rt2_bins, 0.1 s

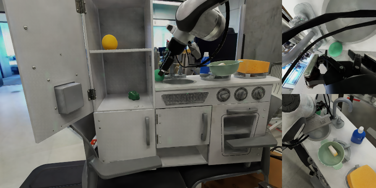R 903 75 135, 49 32 -81, -81 52 -29, 79. Camera 211 407 215, 92 -30 -24, -32 -95 -5

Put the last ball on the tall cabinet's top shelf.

0 129 129 126 128 128 128 26
